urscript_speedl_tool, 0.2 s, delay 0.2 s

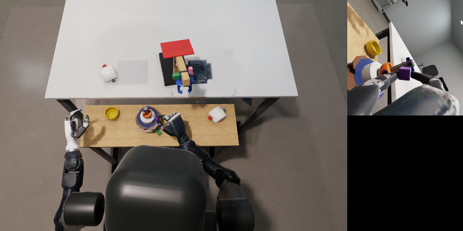R -70 989 384, -87 9 48, 13 -91 40, 15, tips -1 93 167, 6 134 172, -6 102 117, -26 105 118, -44 107 116. L -391 942 389, 62 -22 75, -78 -15 60, 32, tips -6 79 181, -5 133 186, 9 98 122, 27 101 123, 45 104 119. Camera 1085, 0 93 37, 100 0 0

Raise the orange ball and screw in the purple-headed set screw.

speedl(in_tool([0.003, 0.000, 0.002, -0.01, 0.00, 0.01]), a=5) # right
rq_move(255) # right
set_thumb([0.000, 0.000, 0.000]) # right
set_index([0.000, 0.000, 0.000]) # right
set_middle([0.000, 0.000, 0.000]) # right
set_ring([0.000, 0.000, 0.000]) # right
set_little([0.000, 0.000, 0.000]) # right
speedl(in_tool([0.000, 0.000, 0.000, 0.00, 0.00, 0.00]), a=5) # left
rq_move(152) # left
set_thumb([0.000, 0.000, 0.000]) # left
set_index([0.000, 0.000, 0.000]) # left
set_middle([0.000, 0.000, 0.000]) # left
set_ring([0.000, 0.000, 0.000]) # left
set_little([0.000, 0.000, 0.000]) # left
